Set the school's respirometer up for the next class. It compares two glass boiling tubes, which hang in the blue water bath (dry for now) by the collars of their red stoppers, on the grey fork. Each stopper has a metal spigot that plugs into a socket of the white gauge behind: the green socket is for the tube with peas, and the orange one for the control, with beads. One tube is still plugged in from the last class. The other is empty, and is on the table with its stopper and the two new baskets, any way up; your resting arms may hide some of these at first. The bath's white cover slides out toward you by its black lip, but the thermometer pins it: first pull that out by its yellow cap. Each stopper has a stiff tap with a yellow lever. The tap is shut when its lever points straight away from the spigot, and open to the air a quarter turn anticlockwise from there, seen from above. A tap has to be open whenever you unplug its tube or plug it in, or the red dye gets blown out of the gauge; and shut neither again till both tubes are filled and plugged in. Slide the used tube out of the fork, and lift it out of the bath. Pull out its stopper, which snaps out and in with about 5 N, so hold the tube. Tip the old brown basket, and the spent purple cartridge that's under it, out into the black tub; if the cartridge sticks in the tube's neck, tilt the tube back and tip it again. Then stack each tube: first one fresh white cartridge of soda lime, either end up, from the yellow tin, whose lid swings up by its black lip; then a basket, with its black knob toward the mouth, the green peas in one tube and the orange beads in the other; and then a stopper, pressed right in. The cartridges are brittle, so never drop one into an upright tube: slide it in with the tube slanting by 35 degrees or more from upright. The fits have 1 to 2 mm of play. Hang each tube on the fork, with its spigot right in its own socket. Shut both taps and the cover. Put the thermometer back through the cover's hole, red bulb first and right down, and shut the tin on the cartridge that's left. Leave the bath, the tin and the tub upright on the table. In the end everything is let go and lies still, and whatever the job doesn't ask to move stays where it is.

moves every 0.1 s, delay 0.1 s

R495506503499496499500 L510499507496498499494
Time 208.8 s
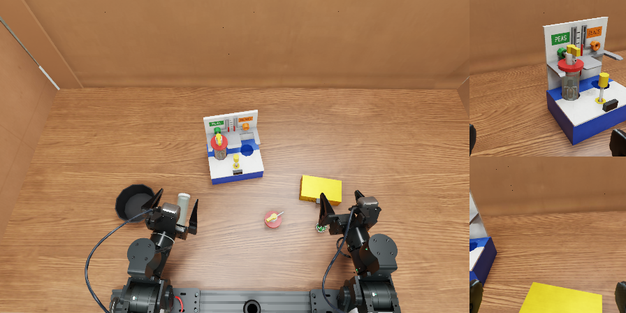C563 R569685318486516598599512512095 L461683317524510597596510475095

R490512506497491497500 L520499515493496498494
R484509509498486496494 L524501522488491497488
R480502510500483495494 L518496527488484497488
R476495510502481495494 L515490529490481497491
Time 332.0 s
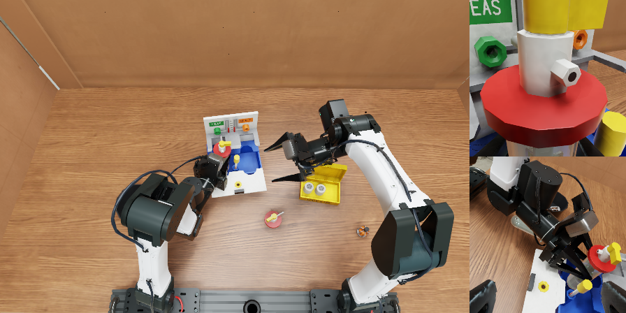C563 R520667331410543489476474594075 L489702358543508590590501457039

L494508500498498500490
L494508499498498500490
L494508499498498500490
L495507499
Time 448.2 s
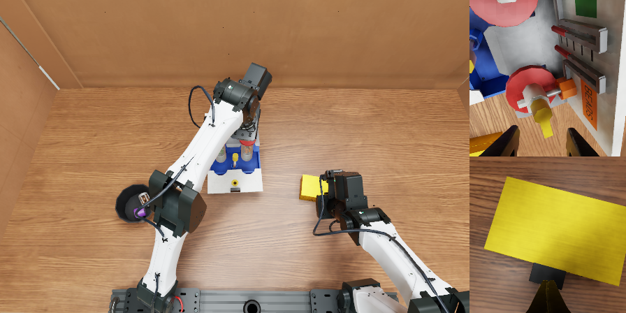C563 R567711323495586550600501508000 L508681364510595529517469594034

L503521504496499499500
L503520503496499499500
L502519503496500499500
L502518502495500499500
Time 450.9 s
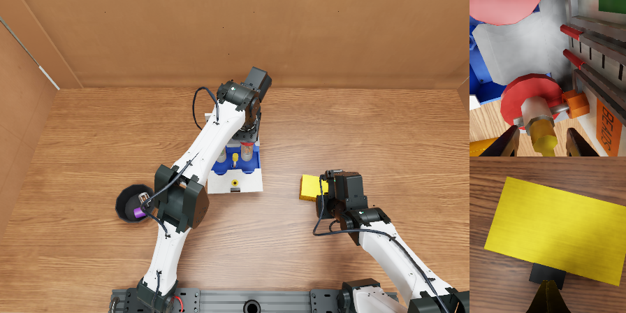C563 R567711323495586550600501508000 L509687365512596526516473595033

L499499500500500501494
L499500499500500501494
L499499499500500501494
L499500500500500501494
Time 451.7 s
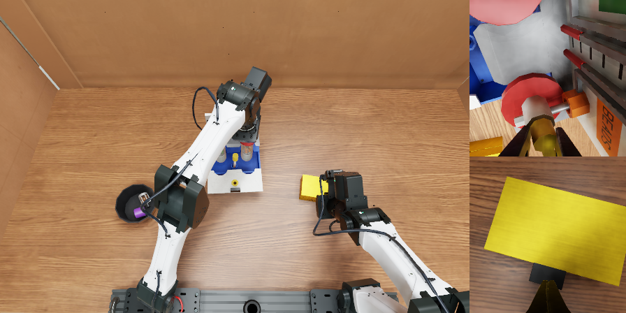C563 R567711323495586550600501508000 L509687365512596525516473595018

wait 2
L500500501502507502500
L501500501503514504500
L500500501504531510500
L500500501506546514500
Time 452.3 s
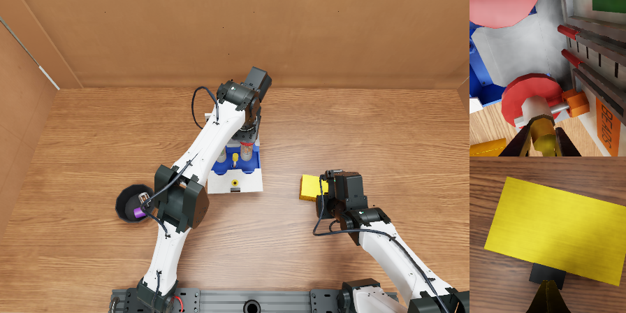C563 R567711323495586550600501508000 L509687365511596525523473593018

L500500501508558518500
L500500502509565520500
L500500502510569521500
L500500502510572522500
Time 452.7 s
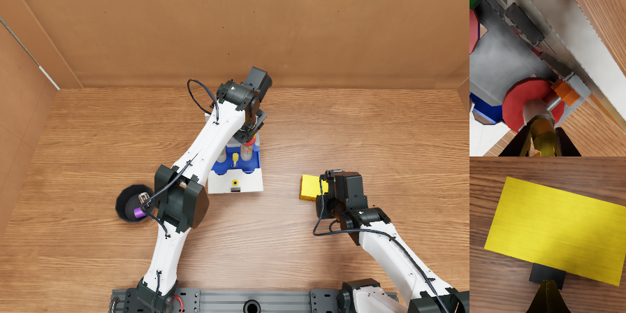C563 R567711323495586550600501508000 L508687365511596525564474573018

L500500502510573522500
L500500502510573522500
L500500502509567521500
L500500502508562518500
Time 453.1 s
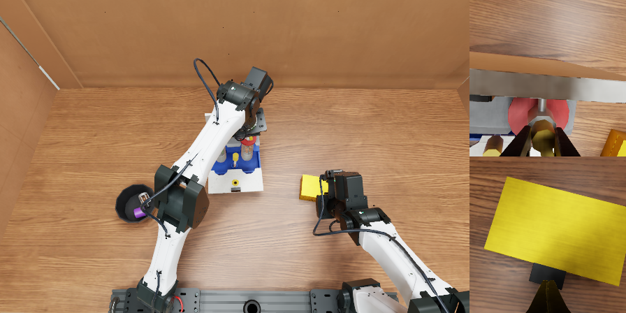C563 R567711323495586550600501508000 L507687366510596527599489504017

L501500502506545513500
L501500501504531509500
L502500501502519504500
L503500501502512501500
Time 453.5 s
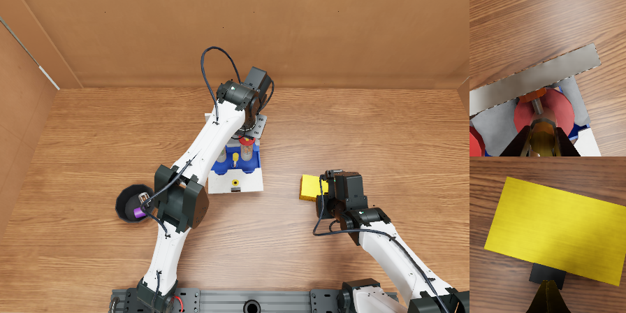C563 R567711323495586550600501508000 L506687366509596528593502463017

L504500501501508500500
L504500500501506499500
L504500501501505499500
L503500500500505499500
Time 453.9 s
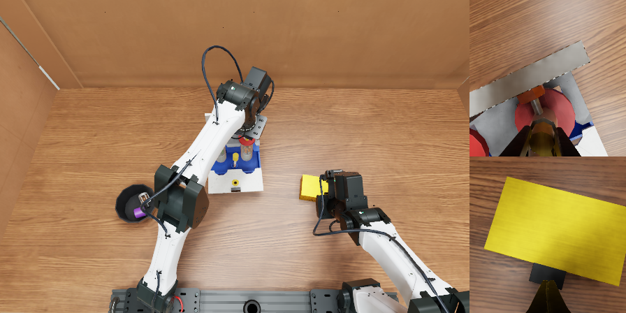C563 R567711323495586550600501508000 L506687367509596528591504459018

L503500500500504499500
L503500500500503499500
L502500500
L502501500
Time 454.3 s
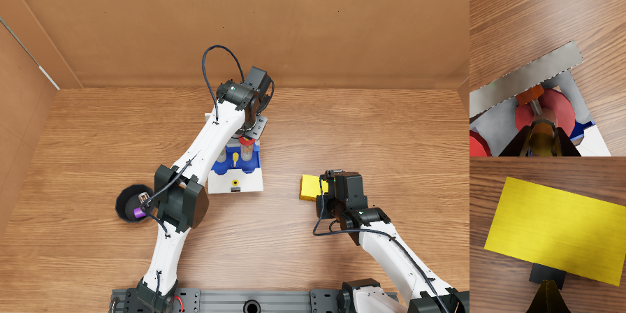C563 R567711323495586550600501508000 L506687367509596528590504456018

L502501500
L502501500
hold
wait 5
R486504495499500505504 L501501500500500499528
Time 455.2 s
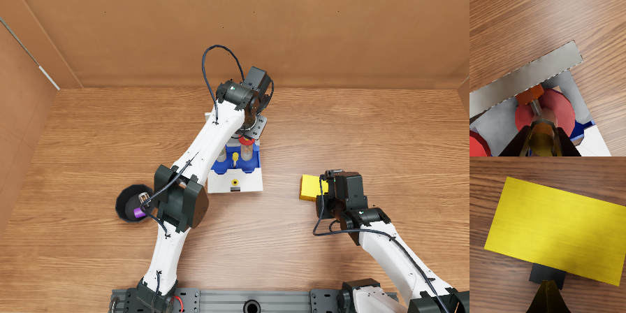C563 R567711323495586550600501508000 L506687367509596528589504455018

R473509490499501510500 L501501499500500499528
R461511487498502515514 L497503494497499501513
R458514484496504517505 L496502494497499502500
R458513486495506517500 L496500496
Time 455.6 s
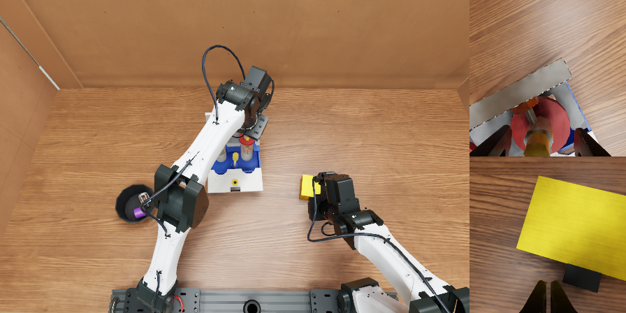C563 R558712322487585552599509509006 L508687368512595529589502454045

R458512487496508517500 L500489497502499500500
R458513487496509517505 L502478496504499499500
R462512487496510516505 L503471495505499498500
R465512487495510515505 L501468491506498498500
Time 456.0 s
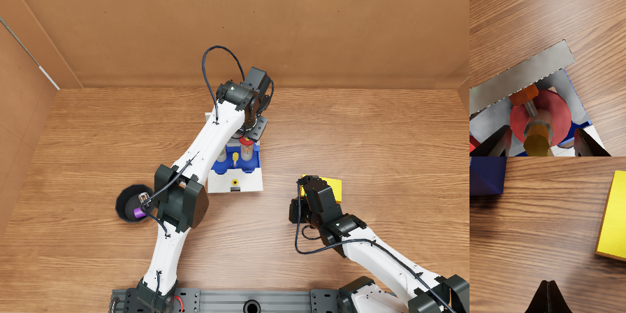C563 R542713321473580554596528508001 L507687366511596526589503454045

R466512488496510515505 L500465489508498498500
R466512489496510515505 L497468485508498499500
R481514491495509509505 L496478489506498500500
R482513492496509508505 L492486487507497499500
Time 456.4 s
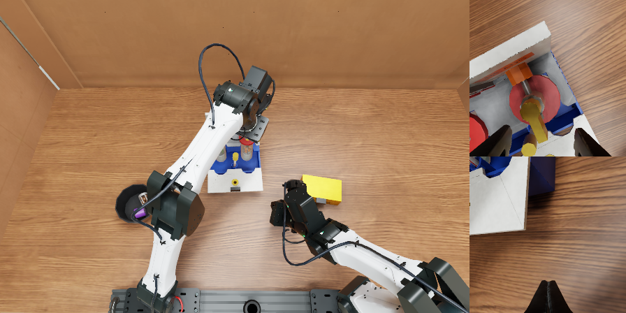C563 R527713319460573556589546504001 L507680363513594531589502454045

R476511493498508510505 L489491484510496498500
R473511492498507511500 L486489479510496498500
R473511494497508511500 L486488478513496496500
R472508496498508511500 L486493480514496495500
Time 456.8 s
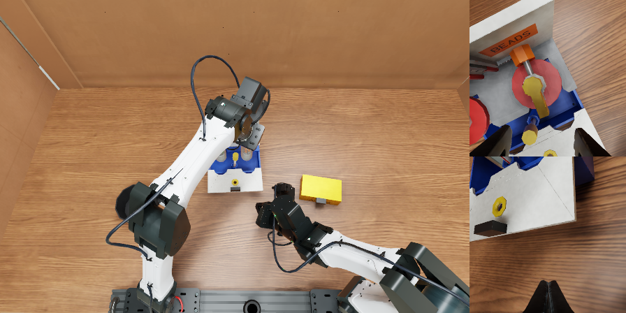C563 R515713318452565558581558502002 L505679358516591539590503456045

R468504499499508512500 L484501478513495496500
R480502501499508508500 L488502484508496498500
R480499506499507508500 L486509482511495497500
R476495510501507510500 L484515481517495494500
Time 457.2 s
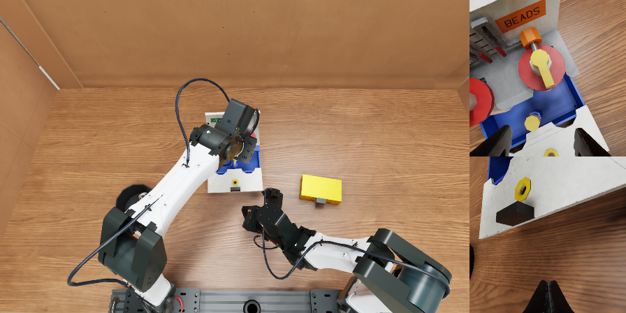C563 R506715316447560560574568498002 L502680353521583552591503458045

R480496509501505508500 L484513480512495496500
R491498508500505503500 L483512481510495496495
R499498509501504501500 L486511488512495495495
R499496510502504501500 L484515485511494495500
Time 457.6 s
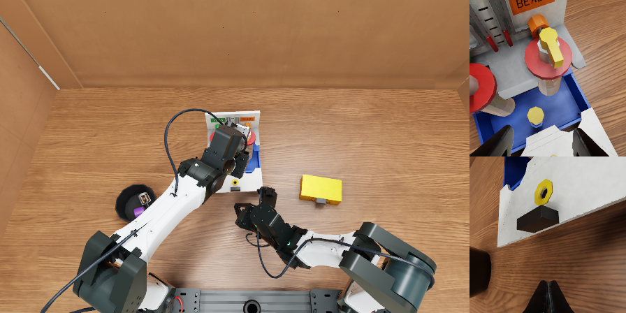C563 R500713318444555562568573496002 L498685348526571565592502461042

R500499508501503500500 L488510490506495497500
R499499507 L489509496503495499500
R499499507 L491507501503495499500
R500500506 L491508501502495500500
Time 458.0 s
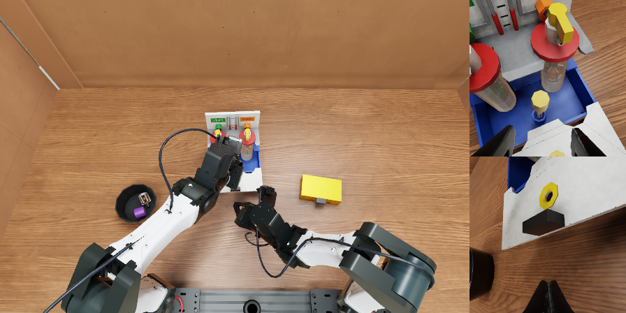C563 R500713319444554562567574496002 L495690345528565571593501463041

R500501506 L491508501501496500500
R501501506 L491507502502496500500
R501500505 L490509503502496500500
R501500504 L491509502500496500500
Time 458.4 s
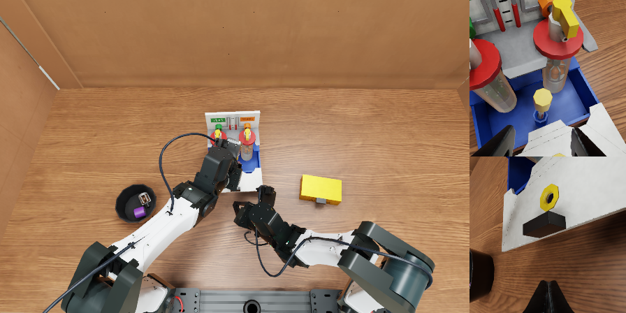C563 R500713319444555562567574496002 L495692345528563572593500464041

R501500503 L494508502500498501500
L497507502500500501500
L497507501
L497508501
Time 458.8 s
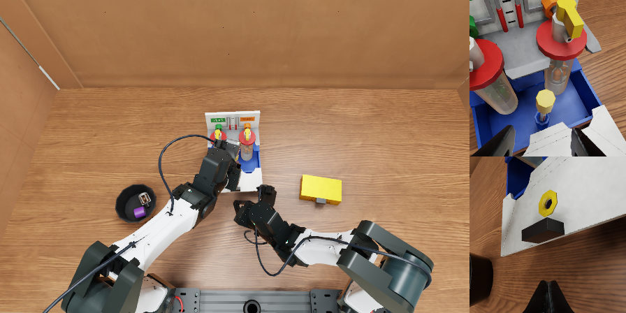C563 R500713320445554564568573495002 L494692346528562573594500465041

L496507501
L496507501
L496506501
L496506500
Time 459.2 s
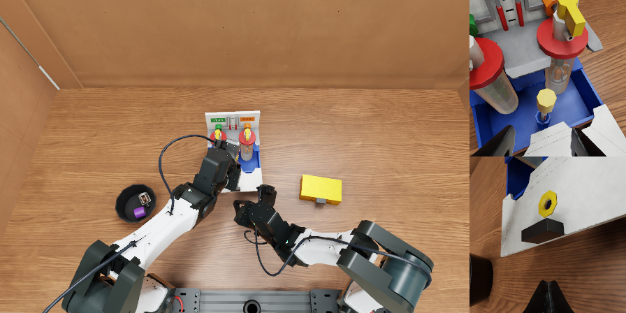C563 R500713320445554564568573495002 L494693346527562573594501465041

L497505500
L498503500
hold
hold
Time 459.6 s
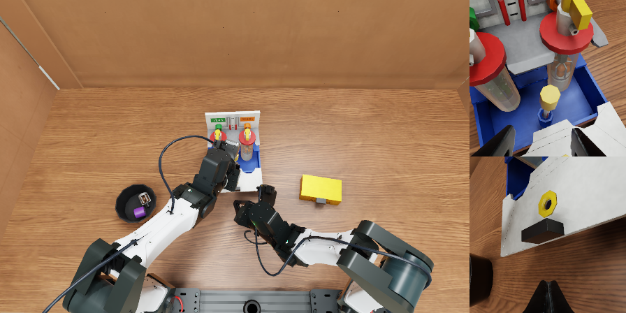C563 R500713320445554564568573495002 L493694346527563573594501465041

hold
R500500502 L504502506
R500500505 L507503511500501499500
R500500508 L509506517
R499499508 L510502520
R498499506 L511496521503500498500
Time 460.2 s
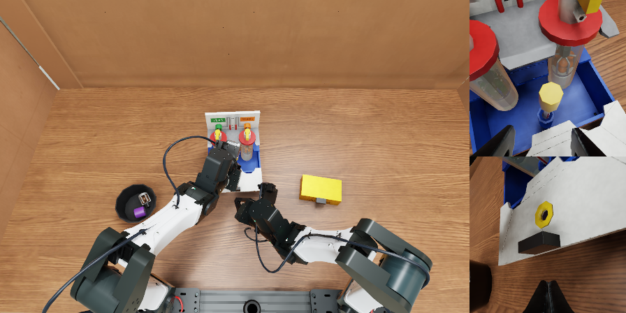C563 R501713323447554565567574494002 L494699348526565571594501465041

R496500502 L510491518504500498500
R496501501500497499500 L509490517504500498500
R497500501500497499500 L508490516504500498500
R497499502500497500500 L508491515503500498500
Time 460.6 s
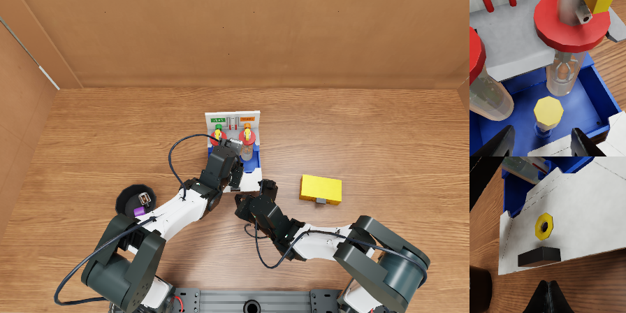C563 R501712325447554566567574493002 L496702351526565571594501465041

R497500502500497499500 L507491515503500498500
R497501500500497499500 L507489515504500498500
R497502500500496499500 L506490513503500498500
R498502499500497499500 L506491511
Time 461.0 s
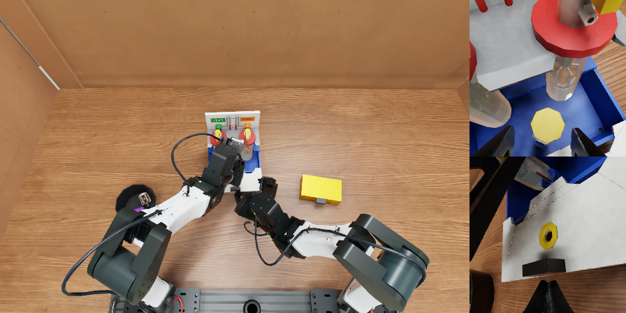C563 R501712327447554566567574493002 L497704353526565571594501465041

R498502499500497499500 L505489510503500499500
R497500498500497500500 L505488510503500498500
R497500498500496500500 L505486510503500498500
R496500497500496500500 L505486510503500498500
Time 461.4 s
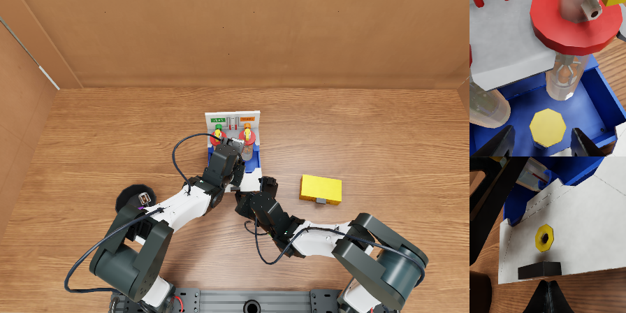C563 R501712327448554566567574493002 L497705353525566571594501465041

R496500497500497500500 L505486509503500498500
R497500497 L505486509503500498500
R497500498 L504490506
R498500498 L502495503
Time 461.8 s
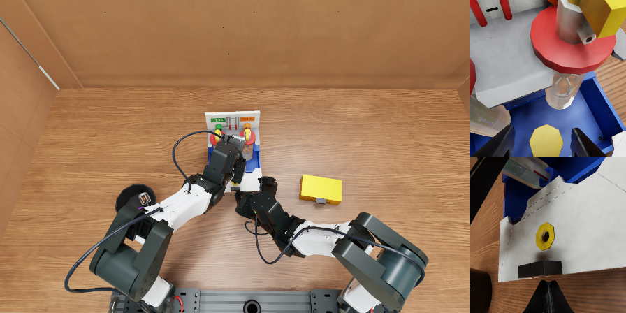C563 R501712327446554565567574494002 L498702355526564572594501465041

L501498501
hold
hold
hold
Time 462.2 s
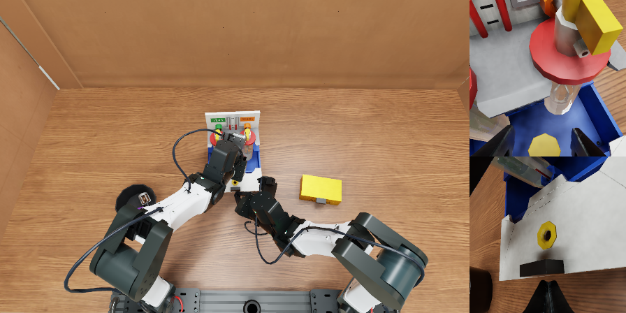C563 R501712327446554565567574495002 L498701356527563573594501465041

hold
L500500500500500500468
L500500500500500500468
L500500500500500500486
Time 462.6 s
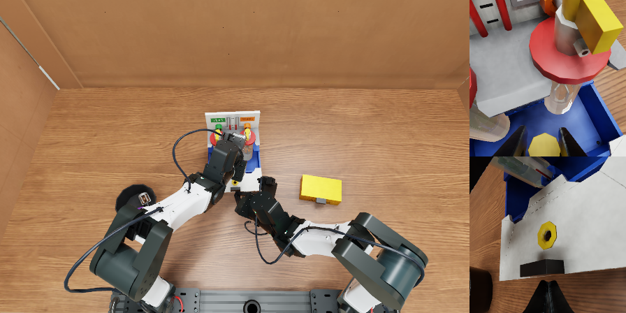C563 R501712327446554565567574495002 L498701356527563573594501465020

L501501499500500500492
L501500499500500500492
L501500500500500500492
L501492499501500500490
L501483498
L501471497502501499490
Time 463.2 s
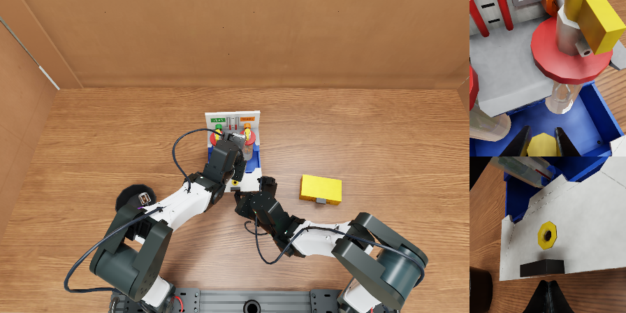C563 R501712327446554565567574495002 L498701356526564572594501465017

L501461497503501499490
R500500500 L501455497503501499490
L501455498
R500500506 L501463499
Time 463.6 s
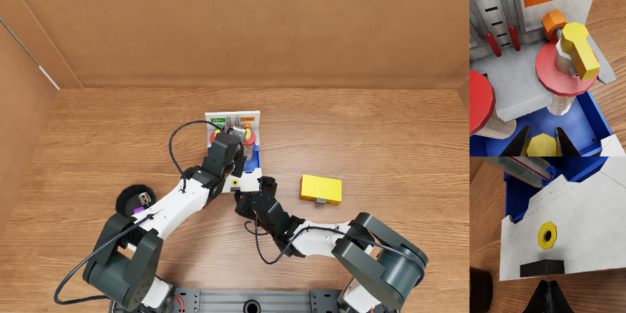C563 R501712327446554565567574495002 L498693356526565571594501465017

R499500512 L502470500502500499490
R497499522 L502478501
R497498528 L502482501503500498490
R497497524 L502486500504500498490
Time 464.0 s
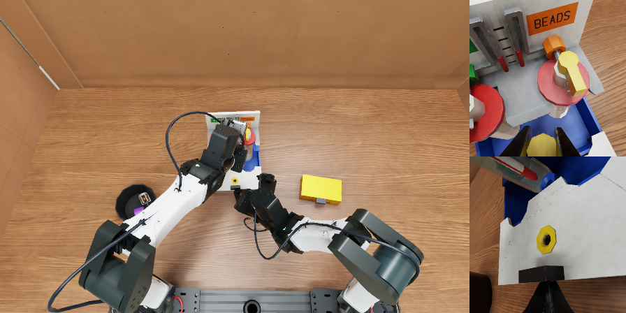C563 R500713331446554565567574494002 L498687356525566571594501465017

R497497520 L501489499503500499490
R498497518 L501489499503500499490
R498498518 L501489499503500499490
R499498516 L502489499503501499490
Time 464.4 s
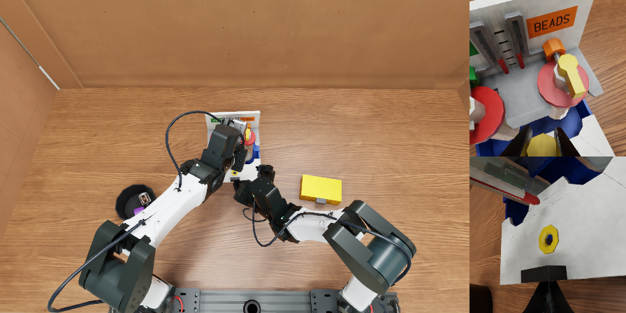C563 R500713337446554565567574494002 L498686356525565571594501465017

R499498513 L502489499503501498490
R499498512 L502492499
R499498512 L501496499
R499498513
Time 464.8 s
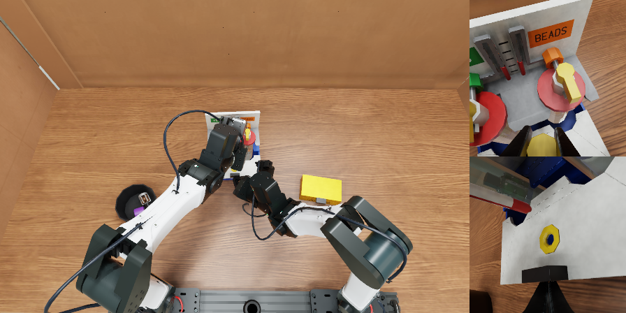C563 R499713340446554564567574494002 L498683356526563573594501465017

R500498511 L500502499
R500498509 L500502499
R500498508500499499500 L500502499
R500499507 L500502499
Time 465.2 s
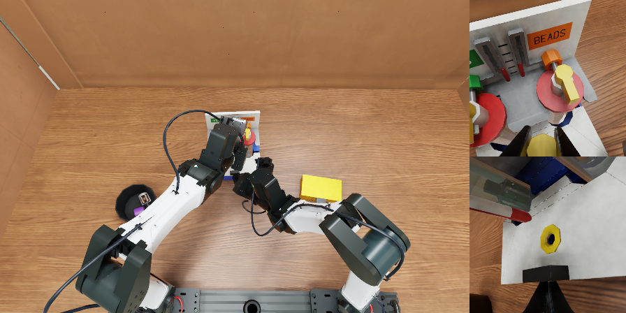C563 R499712342446554564567574494002 L498683356527563573594501465017

R500498506 L500502499
R501499505 L500502499
R501499505 L499502499
R501499505 L500502499
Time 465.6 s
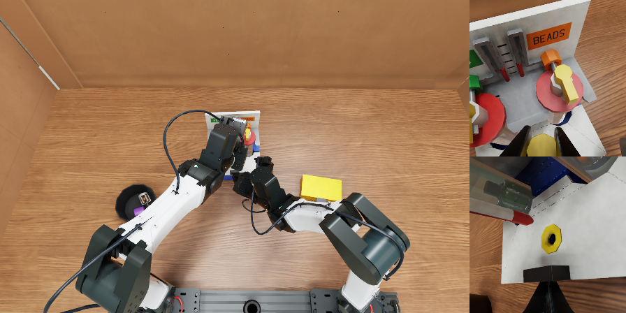C563 R499712342445554564567574495002 L498683356527563573594501465017

R501499504 L499502499
R501499503 L499502499
R501499502 L499502499
L499502500
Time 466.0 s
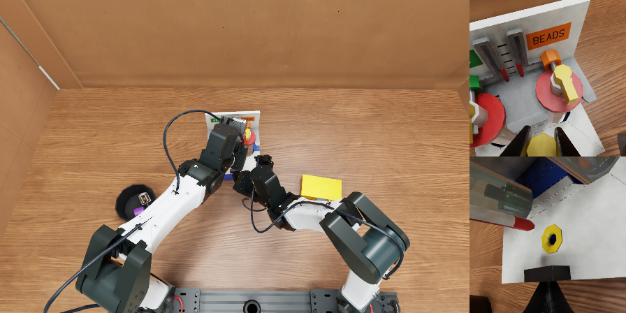C563 R499712343445554564567574495002 L498683356527563573594501465017

L499503499
L499503499
L499502499
hold
hold
